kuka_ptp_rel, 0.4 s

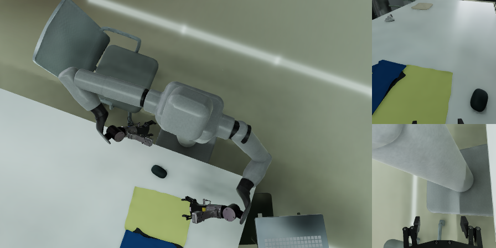R joints -40 94 -8 -130 37 22 50, 81 -194 62, -40 51 -76, 89 1 -46, 70. L joints -10 40 5 -112 -13 43 -66, 410 133 191, 31 -78 -55, -92 -39 3, 71. Camera 198 63 1367, -16 -6 -99, -34 94 0

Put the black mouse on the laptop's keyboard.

R: GRIP(70.4)
L: PTP_REL {A1 -10.98, A2 -0.23, A3 21.37, A4 2.30, A5 -0.04, A6 -4.64, A7 2.34}
